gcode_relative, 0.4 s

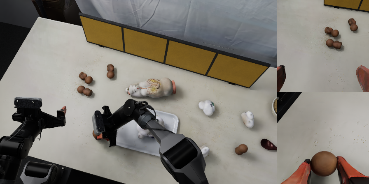R 202 176 59, -35 60 -72, 87 49 -1, 38. L 200 330 227, 74 14 -65, 17 -98 -2, 100. Camera -8 -48 985, 42 11 -90, 26 -97 0

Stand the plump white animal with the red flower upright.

T1 G91 G1 X0.5 Y-1.2 Z-1.6 A0.1 B-0.3 C0.2 S69.9
